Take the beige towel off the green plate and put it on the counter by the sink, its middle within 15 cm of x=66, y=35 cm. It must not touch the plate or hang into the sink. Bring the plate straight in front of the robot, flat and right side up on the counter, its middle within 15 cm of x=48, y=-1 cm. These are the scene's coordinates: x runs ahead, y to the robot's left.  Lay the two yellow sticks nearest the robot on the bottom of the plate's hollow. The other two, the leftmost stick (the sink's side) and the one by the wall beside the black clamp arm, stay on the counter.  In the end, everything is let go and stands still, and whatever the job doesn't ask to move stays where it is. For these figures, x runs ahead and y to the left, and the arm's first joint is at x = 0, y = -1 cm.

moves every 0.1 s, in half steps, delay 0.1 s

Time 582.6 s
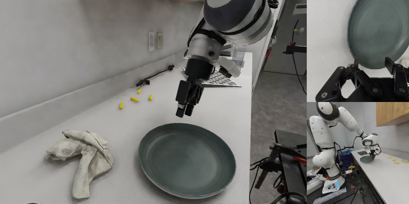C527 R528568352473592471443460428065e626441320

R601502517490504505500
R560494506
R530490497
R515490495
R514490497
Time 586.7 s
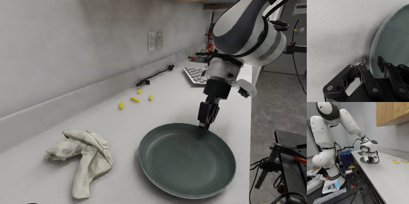C527 R541583350472589465442455432034e625441322

hold
hold
R503498497
R504498498
R506498500
R506498500
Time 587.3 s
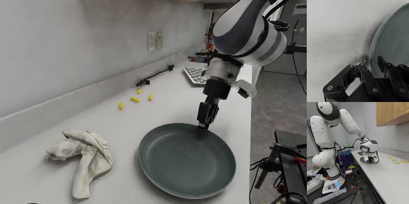C527 R540583350471589466442455432034e625441322

R506498500
R504496501
R503496500
R501494501
R501496501
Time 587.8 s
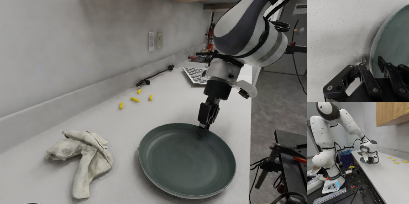C527 R541583350471589466442455432034e625441322

hold
hold
R500500497500500500465
R500500497500500500465
R500500497500500500468
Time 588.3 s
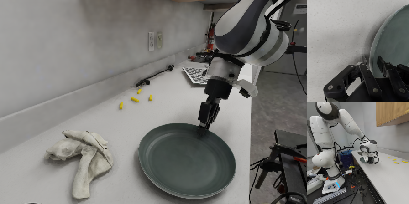C527 R541582350471590466442455432027e625441322

R500500500500500500478
R500500500500500500489
R499500501500500500494
R499498501500500500495
R499498501500500500495
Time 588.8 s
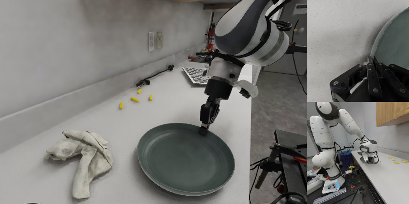C527 R541582350471590466442455432005e626441322

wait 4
R503474511
R509450519
R531448555
R552456585
R567472610
R573488621
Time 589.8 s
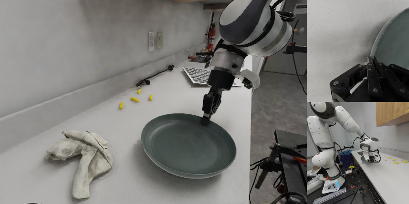C527 R545576358470590468442456431005e630440320

R572498623
R569502623
R562512616494496497495
R557520612494496497495
R541538586496496496495
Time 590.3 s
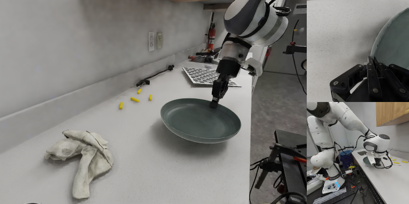C527 R560573380469590469441456432005e633440325

R527552562496494496495
R510556534496494496495
R501554517496494496495
R496540510496496496495
R495528512
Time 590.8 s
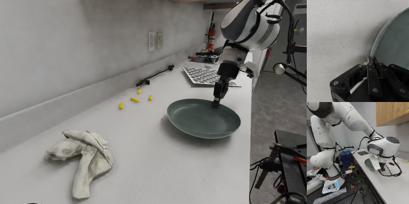C527 R565579389470589467441455432005e630443333

R494518513
R495514512
R496514510
R498514509
R498514509
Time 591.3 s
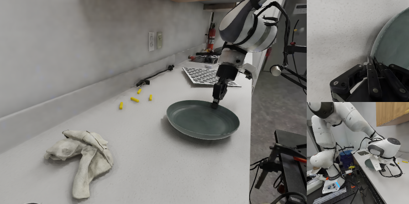C527 R564581389470589467441455433005e629444334

R497512506
R499508504
hold
hold
R503498497
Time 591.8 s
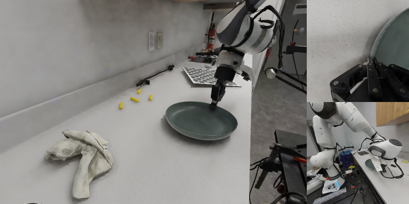C527 R564583391471589466442455432005e628445336

R503498497
R501498496
R501498496
R501498496
R501498496
R501498496
R501496496
R501496496500500500533
R501496496500500500533
R501496496500500500531
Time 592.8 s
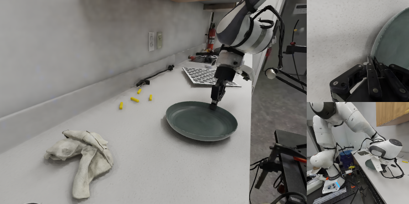C527 R564583391471589466442455432011e628445336

R503498497500500500522
R503498497500500500512
R504498498
R504500498
hold
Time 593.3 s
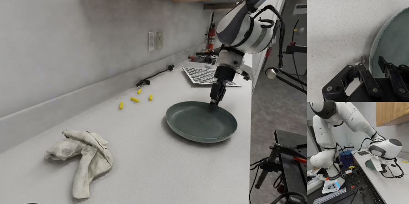C527 R564582390471589466442455432038e628445336

hold
hold
hold
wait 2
R508460518
R516422533
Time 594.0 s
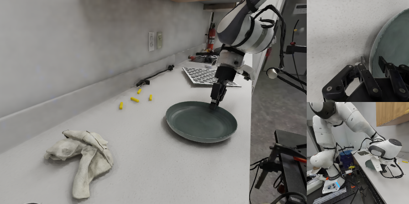C527 R564582390471589466442455432038e628444335

R471406552508502500500
R421404566518506498500
R367436563524506495500
R331470552527506492500
R310498551529506492500
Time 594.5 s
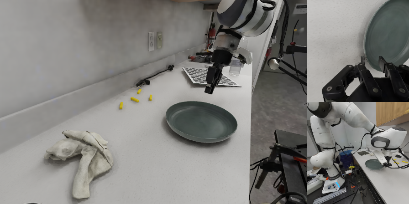C527 R557567399472593474441462428038e630443332

R301518554531508493500
R300528561529508494500
R301532567529510494500
R299536571529510494500
R298540573529510494500
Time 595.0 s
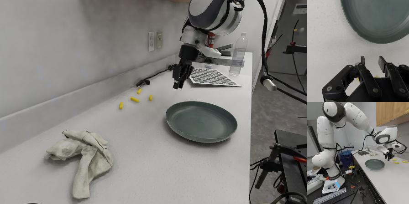C527 R525565405476597495438481424038e617449335

R298548573529508494500
R297554572531508496500
R311556568525508496500
R327556562518506498500
R378548548510504498500
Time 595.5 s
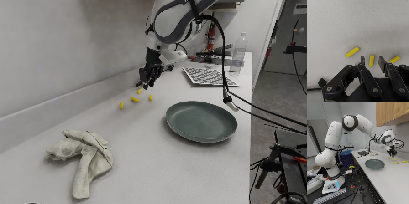C527 R493568414480597513435497424038e598463340

R422540537506504497500
R459530527
R475524518
R481520509
R483520504
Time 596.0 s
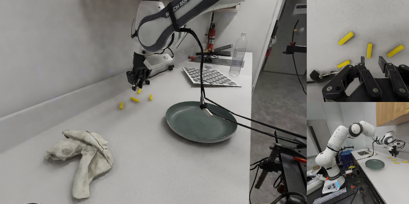C527 R483571419480597517435500424038e589475342

R485520502
R487514502
R493508502
hold
R501494501
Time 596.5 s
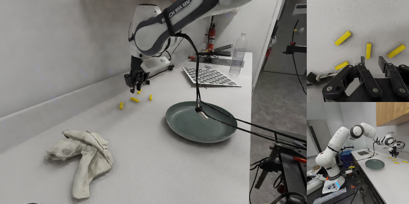C527 R480574419481597517434501425038e587478343

R503494500
R504496498
R506498497
R506498497
R506498497
R506498497
R506498497
R506498497
R500526500
R495554506497500500500
R490570508497502500500
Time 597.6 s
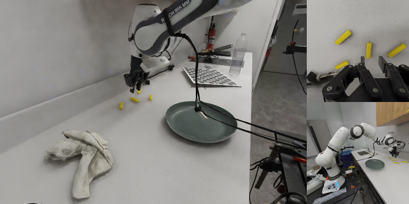C527 R480575419482597517434501425038e587479343

R484576512
R477564517
R471550520
R471530520
R474516517
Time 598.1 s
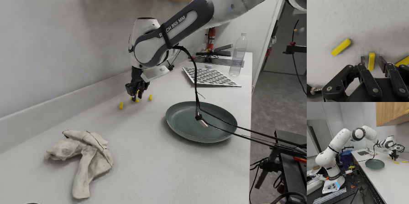C527 R481585419485598516434502425038e585484345

R475508515
R477506514
R478506512
R479508511
R482510511
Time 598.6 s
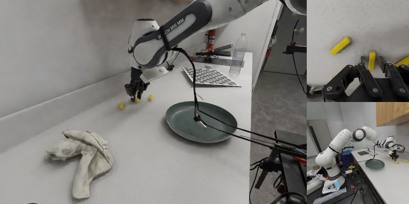C527 R480586420484597516433501425038e584485345

R486508506
R490506502
R493500499
R497498497
R501498496
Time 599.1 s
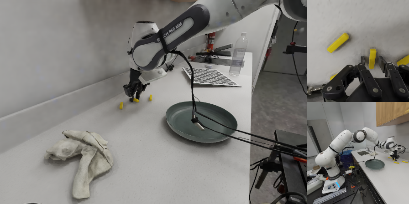C527 R478587421481597517433500426038e584488346

R503500497
R503500497
R503500497
R504500498
R504500498
R504500498
R504500498
R504500498
R503500497500498497462
R504500498500498497462
R503500497500498497465
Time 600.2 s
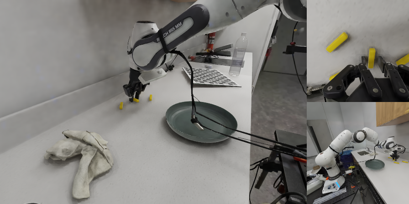C527 R478587421481597517433500426030e584488346

R504502496500498497475
R504502496500498497486
R504502496500500497488
R504502496500500497488
R504502496500500497488
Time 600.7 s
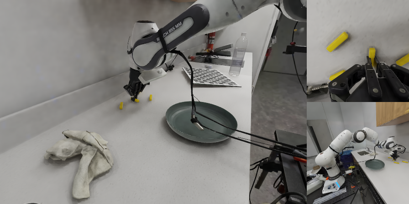C527 R478587421481597517433500426011e584488346

R503502497
hold
hold
hold
R506460500
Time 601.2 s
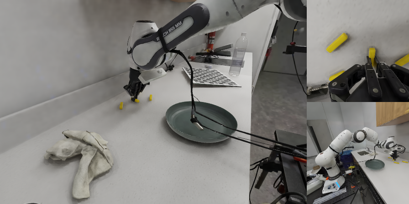C527 R478587421482597516433500425011e584487346

R510420495
R544398473500508500490
R580386451501516501490
R621412424501524501490
R648442403501528501490
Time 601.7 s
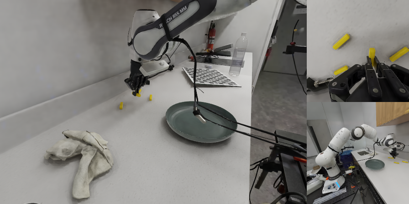C527 R482577418484597516431500427011e587479343

R666466389503530503490
R674480383503530503490
R674482380503530506490
R672478380503530506490
R667476382503530508490
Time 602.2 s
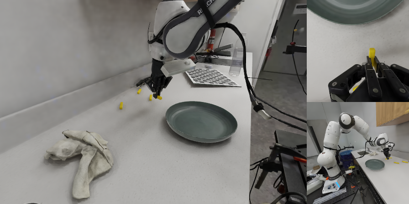C527 R508574401490598518420503440011e602456330

R662472382503530508490
R658474384503530511490
R653474383503530511490
R633500396502522513490
R612522407501514514490
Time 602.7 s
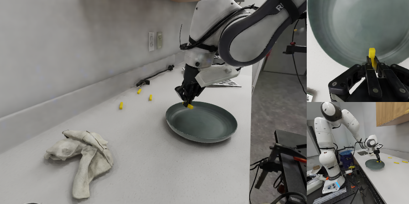C527 R537575382495598521411505456011e620443321

R569540436501508514490
R536548460502504513490
R506538481502502513490
R490530496503502511490
R482516505502502510490
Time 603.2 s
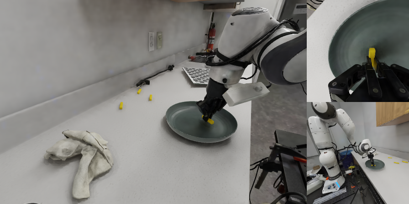C527 R552583371494598521409503459011e628440319

R479506508502502510490
R478496507502502510490
R479496508503502508490
R479496508503502508490
R479496508503502508490
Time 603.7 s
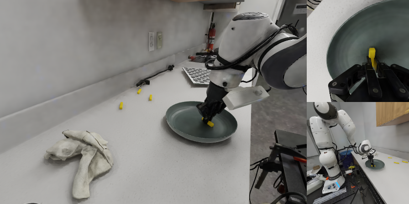C527 R551585371493597521409503460011e626440319

R483496506502500507490
R488496508
R492496506
R495496506
R497496503
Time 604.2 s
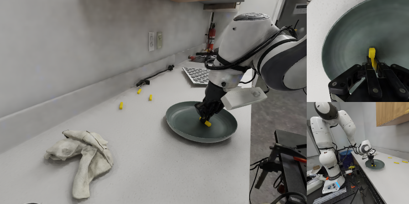C527 R549585372490597522408500460011e625441320

hold
hold
hold
hold
R501500499500500500526
R501500499500500500526
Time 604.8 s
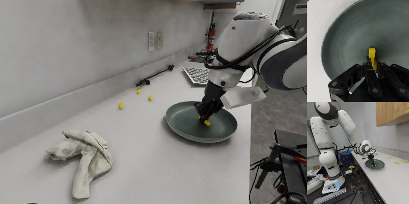C527 R549585372490597522408500460012e625441320

R501500499500500500526
R501500499500500500517
R501500499500500500507
hold
hold
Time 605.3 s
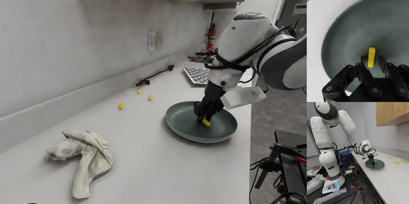C527 R549585372490597523408500460038e626441320

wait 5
R500458494
R500416492
R467406527496510499500
R435406562491520498500
R405438598489524498500
R384474619487526496500
R373506630487526494500
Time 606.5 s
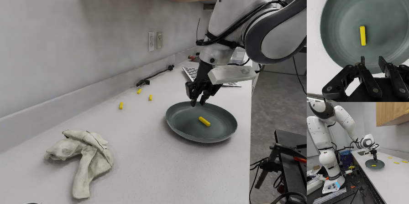C527 R541570380491597521405497470038e628440319

R366528638485526492500
R359536639485526492500
R353534640485526492500
R350530637484526494500
R348528637484526494500
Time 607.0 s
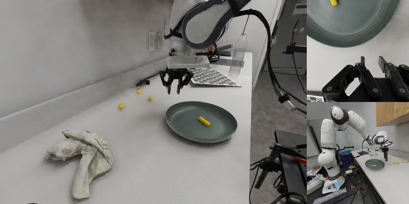C527 R521570405497599516401498490038e607452329

R357526624486520495500
R366524611489516498500
R392516574493508502500
R417510541494504503500
R445508510
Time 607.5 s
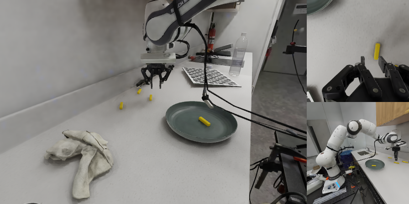C527 R504573426501599511400501502038e591473342

R463504493494500500500
R471502487493498502500
R477502487493498502500
R481504488
R488504495
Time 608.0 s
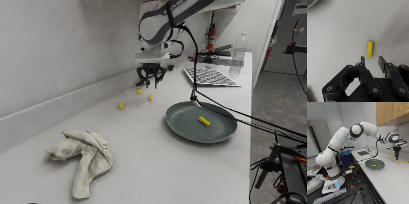C527 R499573427501600509400500503038e588478345

R494504497
hold
hold
R504498501
R504498501
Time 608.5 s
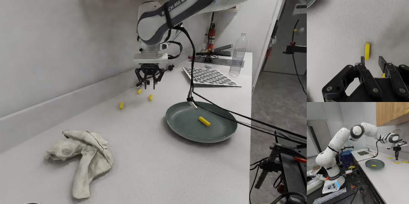C527 R498574426500600508400500502038e587480345

R506498500
R504498498
R503498497
R503498497
R503498497
R503498497
R504526498500502500500
R504556501500504500500
R504572501
R500578506
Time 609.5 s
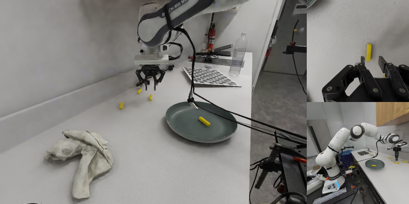C527 R499576426501600507400501502038e587481346

R496566507
R493552507503504503500
R492532509503504503500
R490518508503504503500
R490508508504504504500
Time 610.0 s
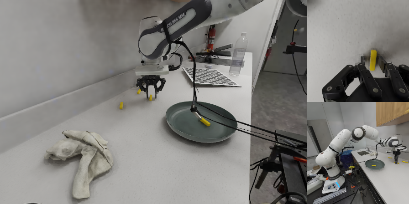C527 R500586426502600507400502502038e586484346

R490506508504504504500
R490506508504504504500
R492506506
R494508503
R497508503
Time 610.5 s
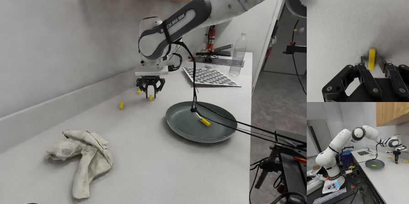C527 R499586427501600508400500503038e586485346

R500506500
hold
hold
hold
R501498499499500499462
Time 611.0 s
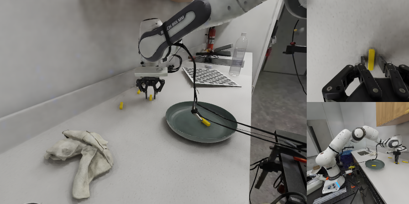C527 R499587427500600509400500504038e585485346

R501498499499500499462
R501500499499500499465
R501502499499500499475
R501502499499500499486
R503502500499500499488
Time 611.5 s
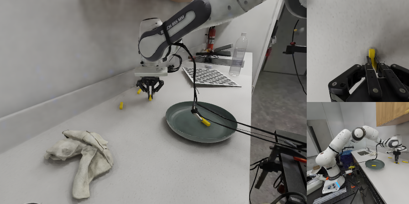C527 R498587427500600509400500504012e585485346

R503502500499500499488
R503502500499500499488
hold
hold
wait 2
R503462497
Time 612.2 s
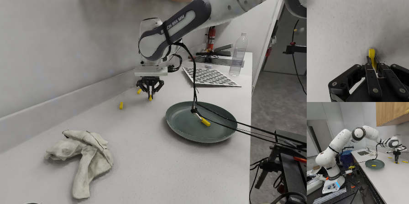C527 R499587427500600508400500505012e586484346

R505422494
R525398461501494501490
R546382426501490501490
R575406382501486501490
R598436348500482500490
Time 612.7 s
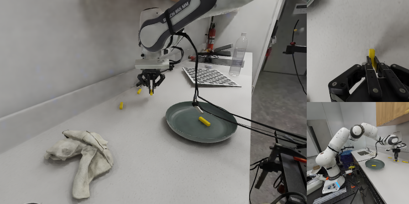C527 R500577424501600508400501503012e589477344

R613464332501480501490
R624480326500480503490
R628486327502480504490
R631484330500480506490
R628482333502482507490
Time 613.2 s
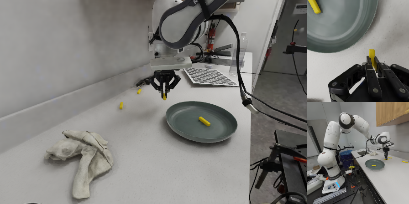C527 R515573397503600508400504492012e601456330

R625482333500484508490
R609506353502488510490
R596532374502490510490
R568548416502494510490
R546556450502498507490
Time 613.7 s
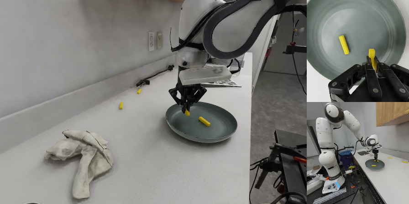C527 R533577372502600508402503482012e616444321

R523544478502500507490
R510534492502502507490
R499518499503502508490
R497508500502502507490
R497500500502502507490
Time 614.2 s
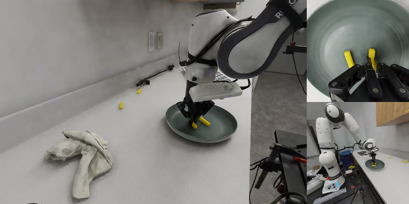C527 R537585367501600508402503481011e616444320

R497496500502502507490
R497496500502502507490
R497496500502502507490
hold
R501496499
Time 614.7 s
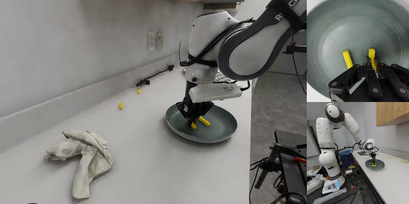C527 R537585368500600508402501481011e616444320

R506496497
R504496496
R504496496
R504496496
R503496497
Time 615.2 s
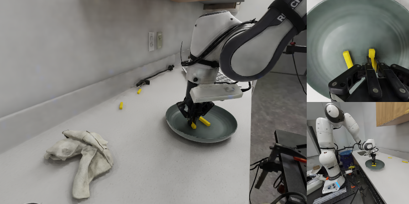C527 R537585368498600509402500482011e616444320

hold
R497496500
R497498500
hold
hold
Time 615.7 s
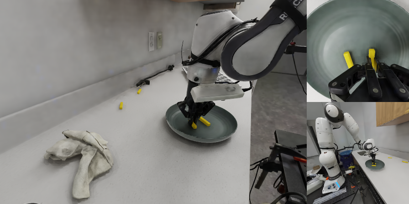C527 R537585367498600509402500482011e617444320

hold
R499500501500500500526
R499500501500500500526
R499500501500500500526
R499500501500498500517
R499500501500498500507
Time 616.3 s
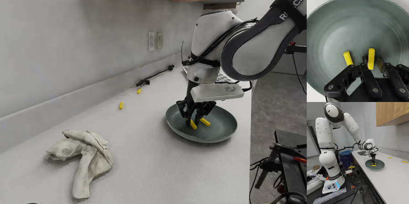C527 R537585367498600509402500482034e617444320

hold
hold
hold
hold
hold
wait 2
